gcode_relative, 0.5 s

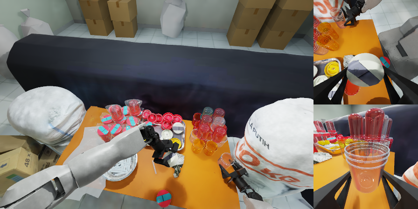R 461 -365 57, 92 37 -10, 37 -93 1, 71. L 434 -5 218, -30 -57 -77, -92 37 8, 81. Base. Camera 158 60 965, 66 1 -75, 0 -100 0

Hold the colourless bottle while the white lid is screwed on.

T1 G91 G1 X-9.7 Y58.6 Z3.6 A0.0 B-0.9 C-0.2 S30.4
T2 G91 G1 X2.5 Y-6.3 Z-10.1 A5.5 B-2.6 C-0.3 S39.8
M100 (base) 0.0 0.0 0.1
